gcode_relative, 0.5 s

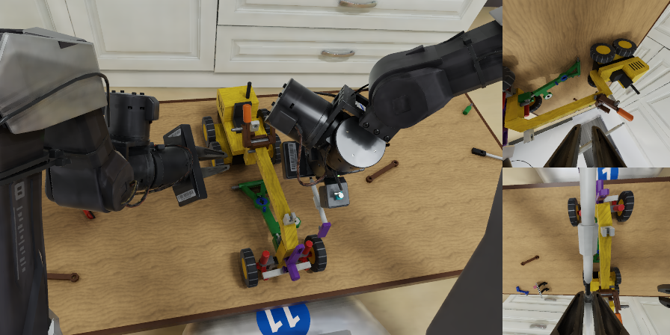R 288 -28 503, 48 -3 -88, 2 100 -3, 11. L 325 97 472, 33 -82 -47, 91 13 40, 15. Camera -39 181 992, 54 -20 -81, -19 -97 12

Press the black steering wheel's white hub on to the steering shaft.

T1 G91 G1 X-20.8 Y18.8 Z-28.8 A0.3 B-1.2 C3.5 S0.0
T2 G91 G1 X0.0 Y0.0 Z0.0 A0.0 B0.0 C0.0 S14.6
